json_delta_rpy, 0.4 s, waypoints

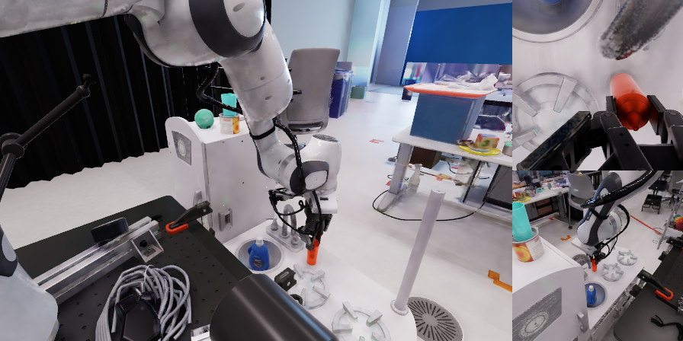R 652 60 77, 0 1 -100, 100 9 0, 34. Camera 135 -319 619, 55 72 -43, 79 -61 0

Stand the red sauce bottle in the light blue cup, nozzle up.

{"arm": {"position": {"x": -19.7, "y": 7.4, "z": 155.0}, "rotation": {"roll": -0.2, "pitch": 0.0, "yaw": 0.0}, "grip": 0.01}}
